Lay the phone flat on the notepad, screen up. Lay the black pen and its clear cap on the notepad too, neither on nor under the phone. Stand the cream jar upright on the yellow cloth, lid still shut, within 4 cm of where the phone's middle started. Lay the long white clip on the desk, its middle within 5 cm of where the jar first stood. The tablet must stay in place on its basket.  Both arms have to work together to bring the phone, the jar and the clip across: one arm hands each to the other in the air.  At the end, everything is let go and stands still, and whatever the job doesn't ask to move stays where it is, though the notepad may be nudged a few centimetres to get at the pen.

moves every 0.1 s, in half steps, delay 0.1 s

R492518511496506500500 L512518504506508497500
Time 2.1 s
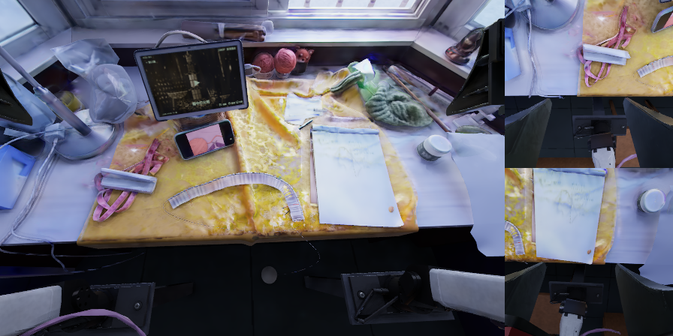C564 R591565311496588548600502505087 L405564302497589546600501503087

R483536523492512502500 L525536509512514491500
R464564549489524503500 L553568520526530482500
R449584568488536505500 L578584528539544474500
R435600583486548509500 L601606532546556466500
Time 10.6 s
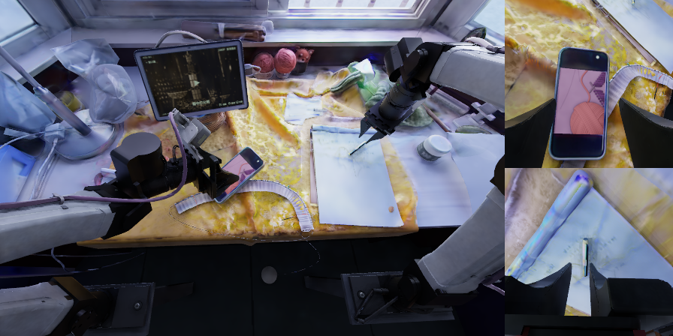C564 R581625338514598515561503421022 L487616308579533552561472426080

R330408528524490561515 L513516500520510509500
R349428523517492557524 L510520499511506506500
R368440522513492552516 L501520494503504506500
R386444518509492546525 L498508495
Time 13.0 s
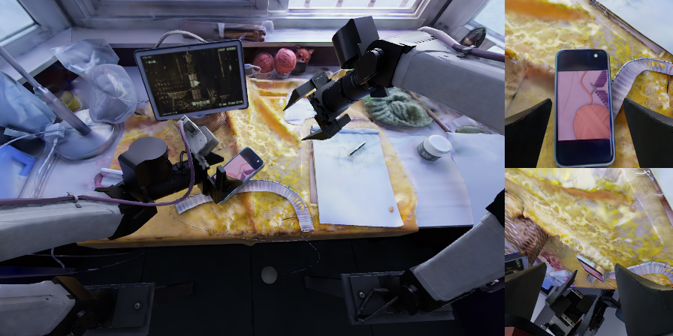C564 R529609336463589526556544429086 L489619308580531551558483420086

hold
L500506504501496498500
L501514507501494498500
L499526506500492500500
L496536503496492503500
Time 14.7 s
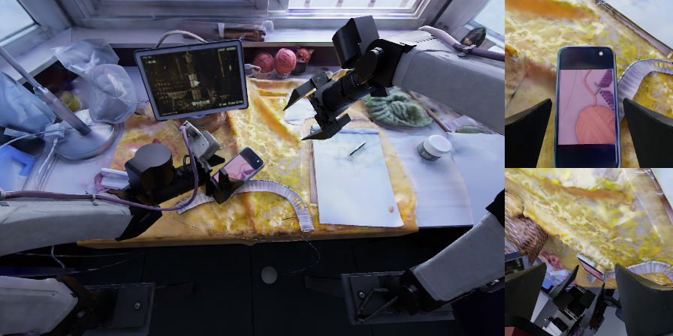C564 R528609336463589525556543429086 L489622309579530554560484421086

hold
L502506501
L504514502500498500500
L504522500
L505526498
L508522498
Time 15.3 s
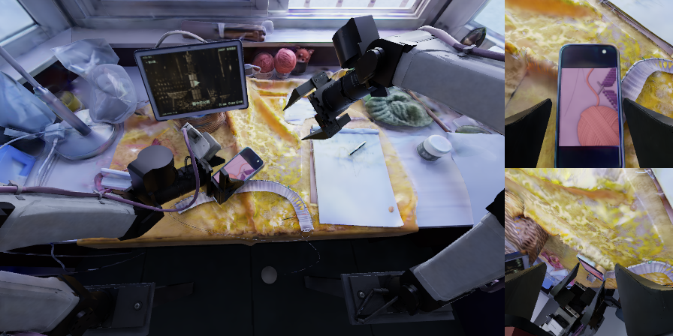C564 R528609336463589526556544429086 L489624310578529555561485422086

L508522498
L508514498
L505508498
L505502498500500500460
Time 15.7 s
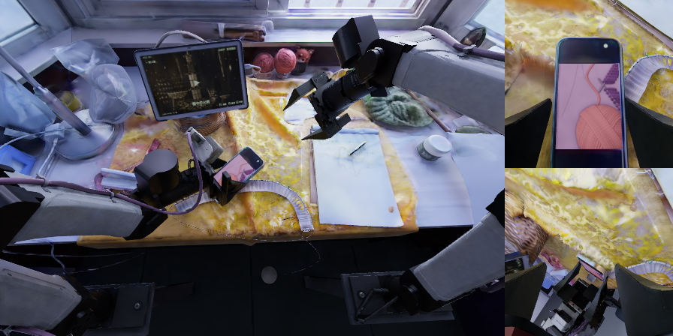C564 R528609336463589526556544429086 L490627310578530555561484422086

L504502497502500501460
L503502499502500501460
L503502499502500501460
L503502499502502501460
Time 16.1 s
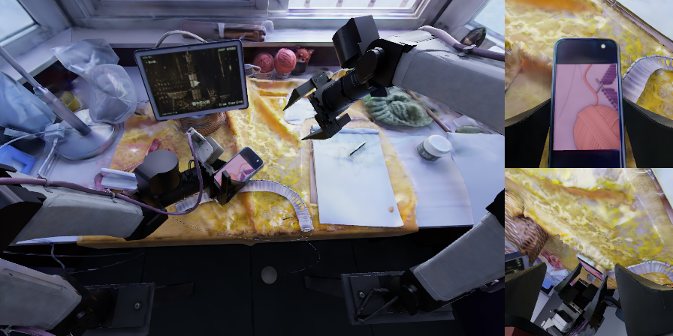C564 R528609336463589526556544429086 L491627310578529555561484422081

hold
hold
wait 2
L507466508505500498490
L512430516509500496490
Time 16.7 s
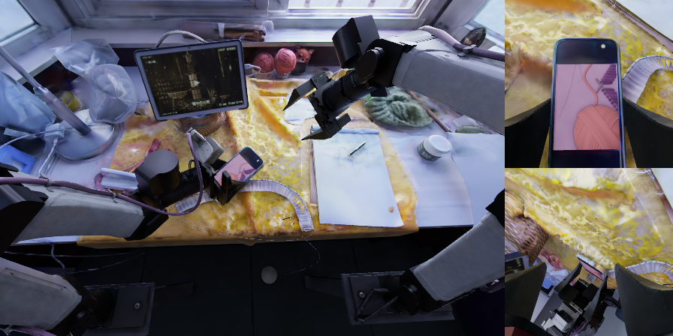C564 R528609336463589526556544429086 L491627310578529555561484422081

L514400517510500499490
L517376518514500499490
L536364531527496510490
L552358546536492522490
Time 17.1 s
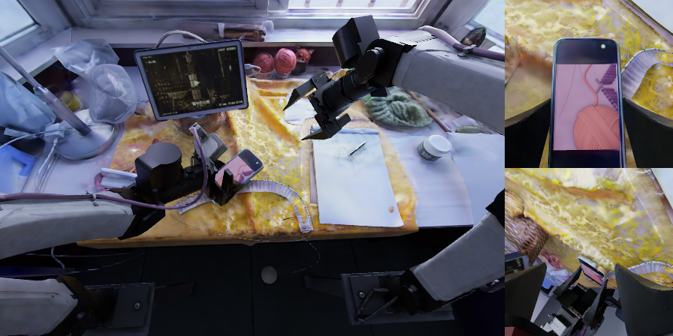C564 R528609336463589526556544429086 L490624308575540553562485423081

L557378554539488533490
L550394559540486540490
L541408559541484542490
L538420557539486546490
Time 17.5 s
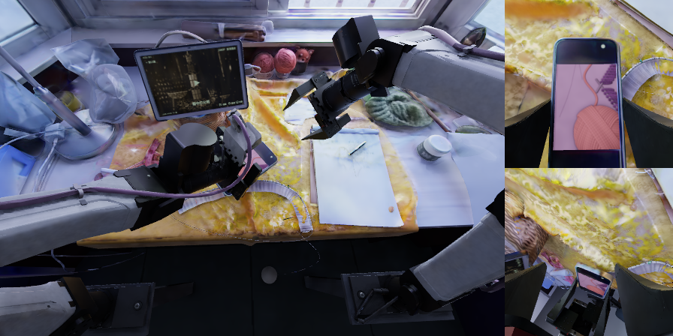C564 R528609336463589526556544429086 L499616310564552556562508422081

L530434550536488547490
L526436548535488544490
L522430548533490531490
L518426546530490521490
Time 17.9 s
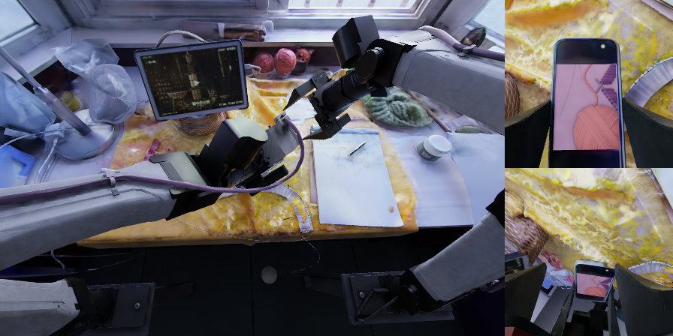C564 R528609336463589526556544429086 L505614313546563563556535425081

L510430540523492508490
L508438532519492499490
L507444524515494494490
L509448521511496492490
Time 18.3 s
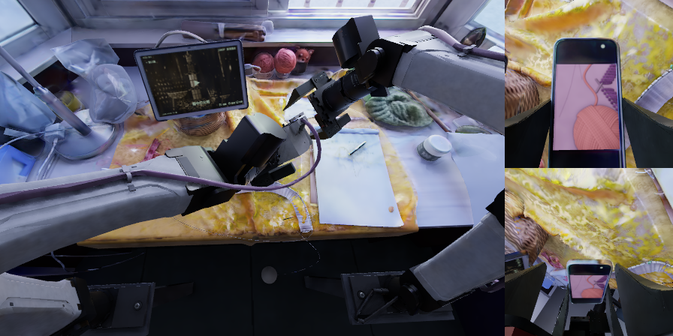C564 R528609336463589526556544429086 L505612315538563568552546428081

L512448520509496491490
L513448518510496490490
L509454516507496490490
L504472509506498494490
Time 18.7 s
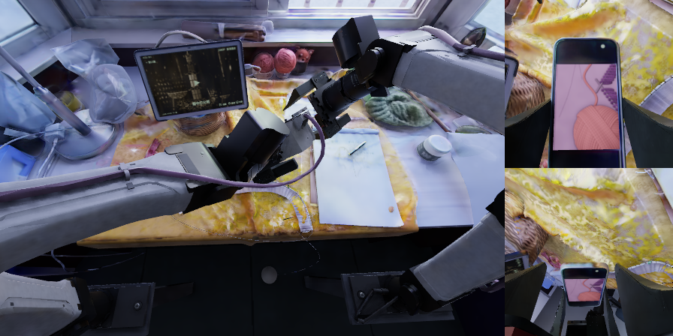C564 R528609336463589526556544429086 L506609317538560570554547430081

L502480505503498495490
L498486504
L499486502
L499486502
L501486503
L499486502
L500488500
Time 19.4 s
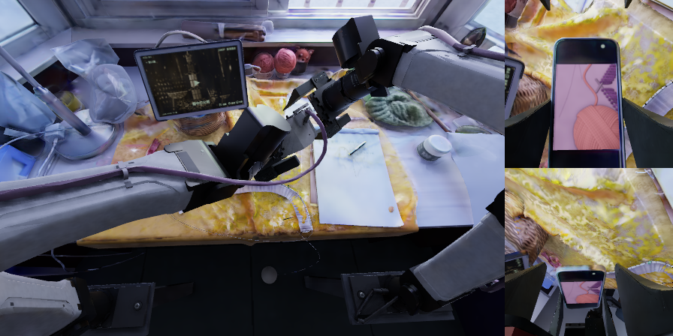C564 R528609336463589526556544429086 L507607318539559571554547431081

L500492500
L500496500
hold
hold
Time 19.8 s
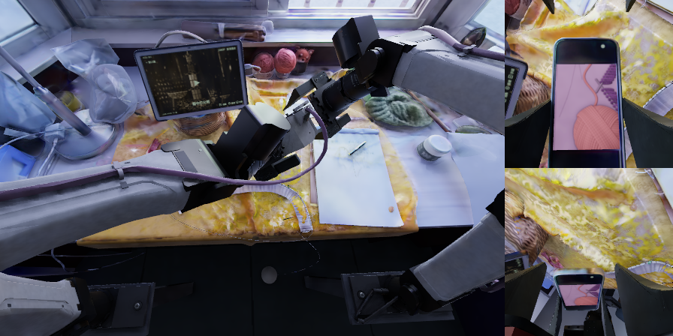C564 R528609336463589526556544429086 L507606318539558571555547431081

hold
R489508503502496505500
R480516507502494508500
R472520501501492510500
R468524487498492508500
R476520482497494505500
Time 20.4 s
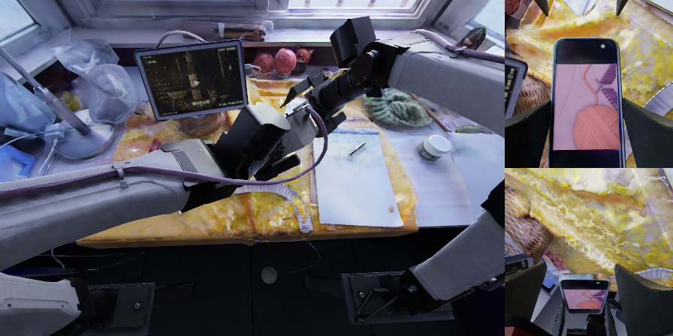C564 R526610339460587528555548432086 L507606318539558571555547431081

R486520479494496503500
R497522480492498502500
R500520484493498501500
R500520484493498501500
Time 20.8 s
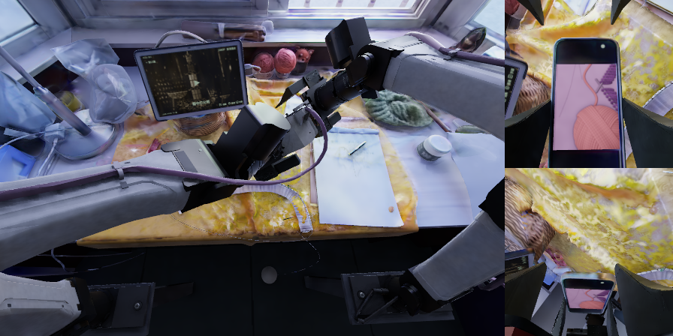C564 R524610339458586528556549433086 L507606318539558571555547431081

R500520484493498501500
R500518487
R500510491
R499504497
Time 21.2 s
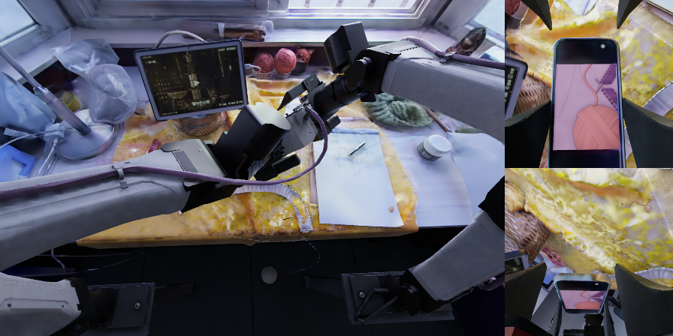C564 R524612337458587525556547432086 L507606318539558571555547431081

hold
hold
hold
R489492492502500501500
R480484482503500504500
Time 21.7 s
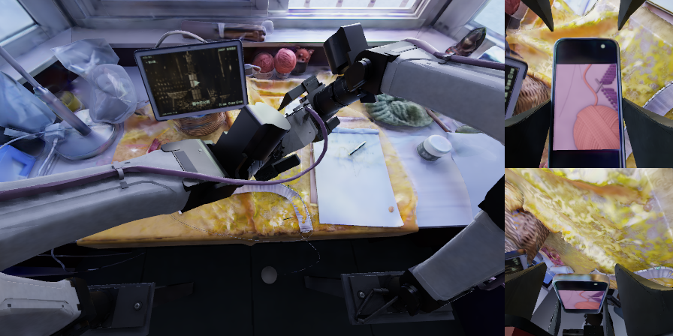C564 R523612337457587525556547432086 L507606318539558571555547431081

R469486469
R464482465503502499500
R453472452
R443464442504502500500
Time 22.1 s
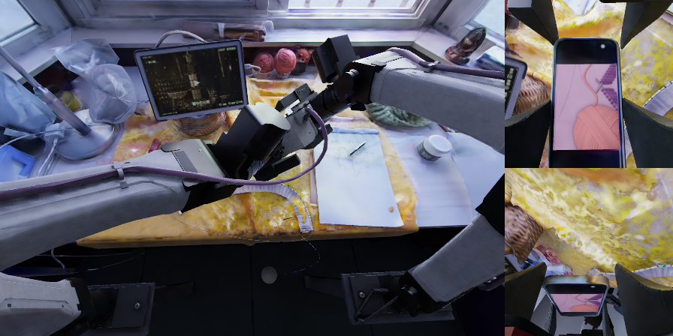C564 R518615332457587523556545431086 L507606318539559571555547431081

R446464441
R462466457
R489470483507506499500
R500472496507506499500 L496500503
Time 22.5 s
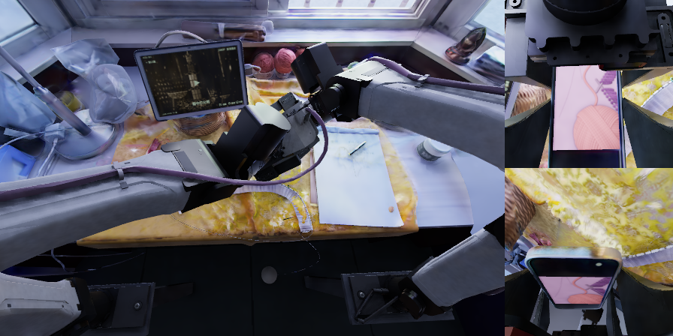C564 R509613323456587520557545431086 L508606317540558570555546430081

R504472500509504500460 L496500503
R506474501509502500460
R507474499508502498460 L496500503
R507474499508502498460 L495500502
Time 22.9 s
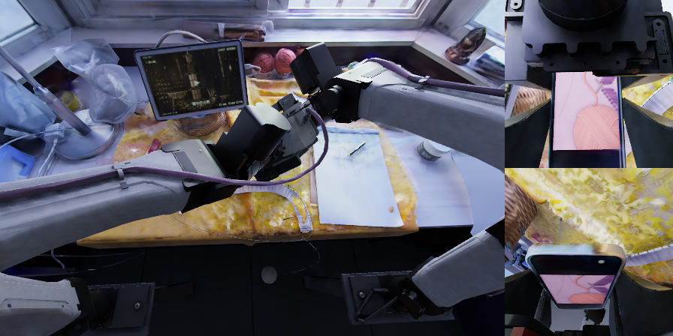C564 R508613323456587521556545430081 L508606317540558570555546430081

R505476498507502499460 L495502502
R504480497 L494504503
R503486499 L492510502
R500490500 L491512504
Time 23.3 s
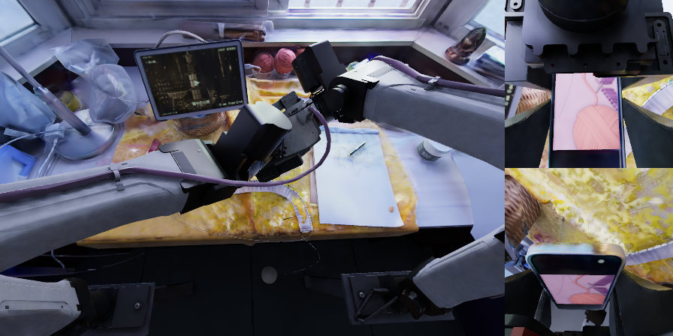C564 R509611323457587524555546431081 L509604317542557571554547430081

R498492499 L489514503
R498492499 L490514501
R498492499 L490514501
R498492499 L490514501
R498494499 L492512502
R500494500 L492512502498496504514
R498494499 L492514502498496504508
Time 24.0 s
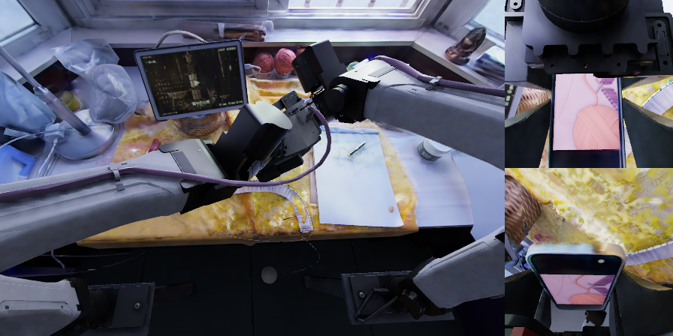C564 R509611323458587525555546431081 L509604317542557571554547430081

R498494499 L492512502498496504506
L498512499
R497508501 L502512496
R497508501 L502512496
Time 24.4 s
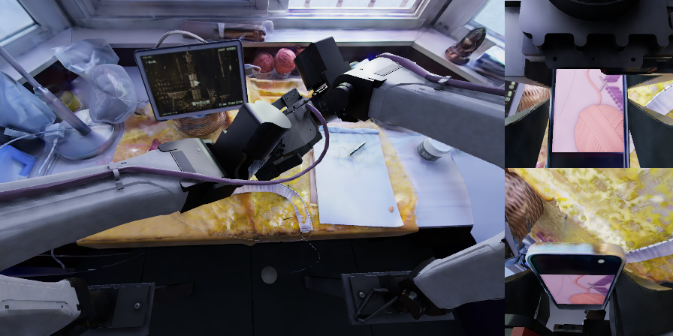C564 R510609323457587526555548432081 L507604318539557572557547432087

R506508519 L488506480
R515506535499498502490 L474502463496504503500
R534510546497496501490 L466488445494508503500
R555516557498500499490 L470458434493516501500
R593526525492504489490 L483424452485538494500
R623538487486506476490 L489410469477556492500
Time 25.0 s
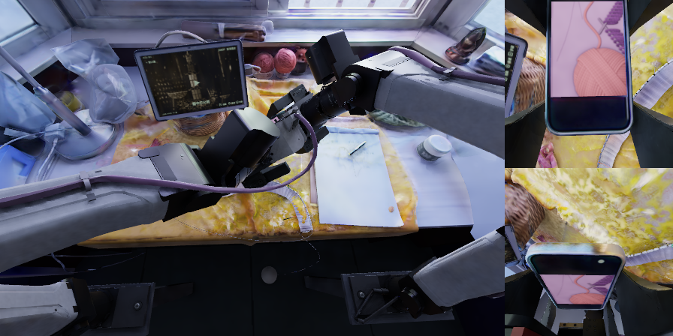C564 R516609327456587524555547431081 L499605312536564568553547429087

R650546463483508468490 L492422489468570492500
R655536457486510467490 L515434485461584488500
R654522458489508469490 L522448468458596477500
R654524458488508468490 L527458467457600466500
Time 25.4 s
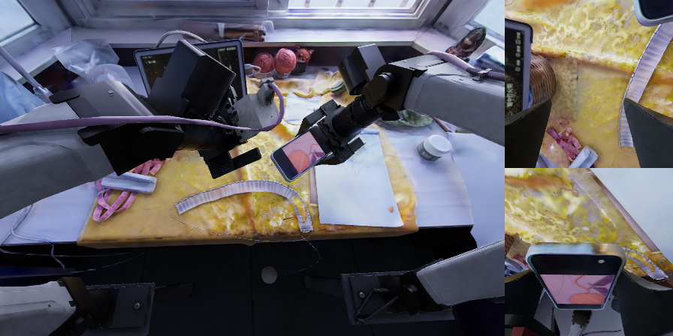C564 R539616319471595513558528423081 L487596313544578545534532412087

R656532455486508467490 L524470465461596447500
R658536451484508466490 L525468466467590427500
R653536449484506466490 L524472460471578411500
R647536450484506466490 L525472459474568402500
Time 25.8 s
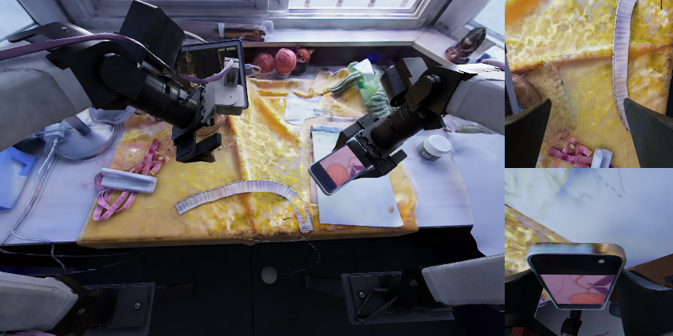C564 R563619311486599505556512418081 L480596313565576508505506400087

R606558464486502472490 L543470458482558406500
R570578476488500480490 L559472459488548414500
R537580486491498488490 L572474459494536435500
R521574486489500492490 L576480457495524454500
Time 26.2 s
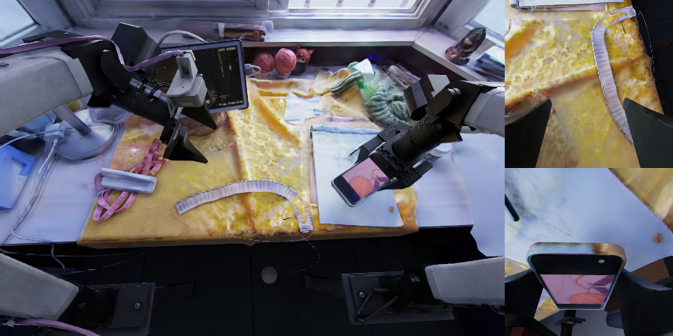C564 R578626307497600502555504417081 L480596312586549486485498401087

R518562487488502493490 L561480463494516469500
R516550488489504494490 L544482453485514478500
R513532493494504494490 L531476460487512482500
R510520494496504495490 L528476465490512481500
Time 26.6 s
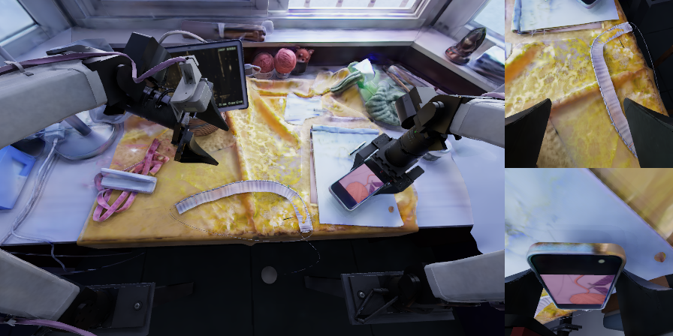C564 R578633306498600501557502418081 L485597312589542483480502402087

R509516496496504495514 L527478467489512483500
R510516494496504495507 L525478466491510484500
R512516495496506495506 L522480471492510485500
R512516495496506495500 L516484479493506487500
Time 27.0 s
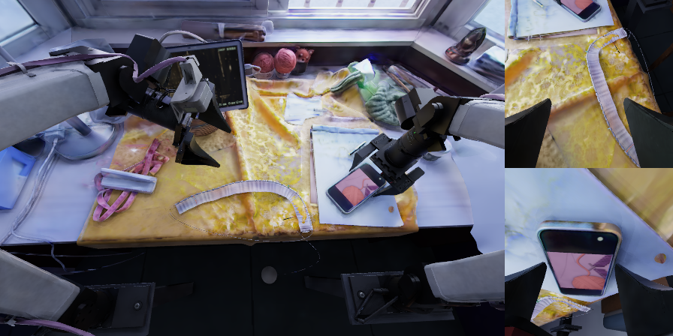C564 R578633306498600501557502418086 L487596309590539480478500402087

R510516494496504495500 L510482490497504489500
R510516494496504495500 L506488494498502495500
R512490504498504495500 L502492496
R515464515502504496500 L501496498
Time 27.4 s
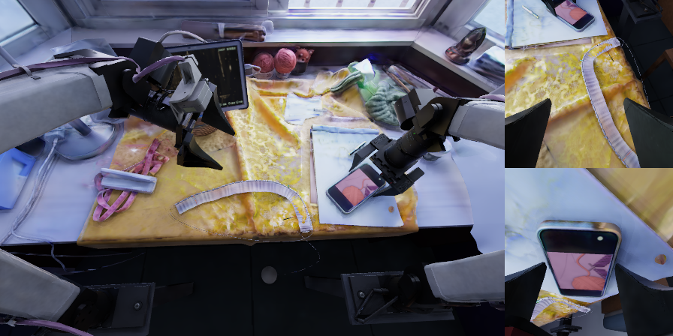C564 R578634306498600501557502418086 L488595308591534477476498403087

R524432520510502490500
R531406531522498485500
R553416533539490469500
R572440530552482455500
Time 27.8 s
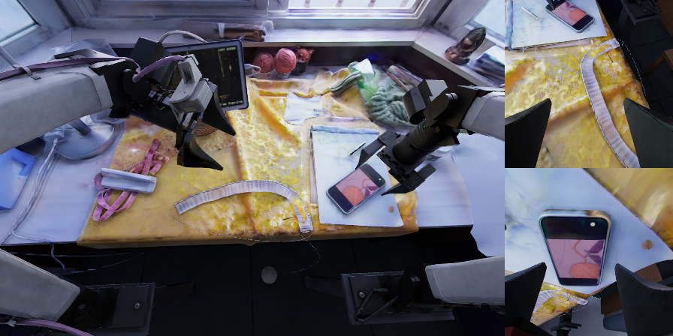C564 R581626306502600504557502418086 L488595307591533477476498403087

R589460525554478443500
R597472509548478437500
R604482513545484433500
R607488512543488430500
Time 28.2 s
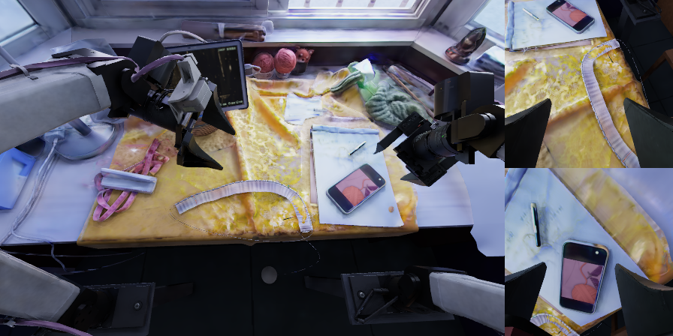C564 R592618314524588541566516427086 L488594307591533477476499403087

R608508506536498424500
R608522502532506424500
R607542496528514424494
R606556494522520426494
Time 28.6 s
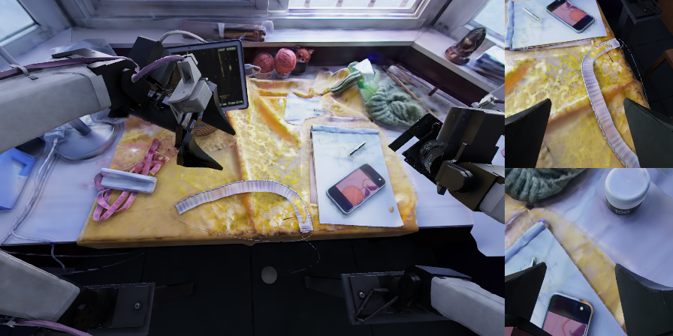C564 R607617322550553569573517434085 L488594307591534477476499403087

R593566491507520440500
R584574488493518455500
R566554499486512472500
R550544509484506484500
